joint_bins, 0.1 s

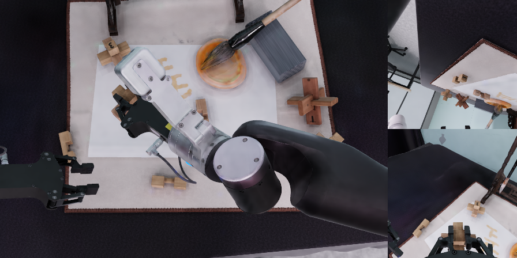R joints 44 28 -68 -117 69 37 -38, 415 100 198, 61 63 -48, 71 -70 0, 17. L joints -63 84 96 -108 112 -3 44, 304 174 140, 10 -86 -50, 89 30 -33, 32. Camera 143 -5 860, 31 1 -95, -3 -100 -2

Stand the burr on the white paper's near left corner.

129 124 120 141 118 120 144 0 122 126 125 125 149 121 134 118
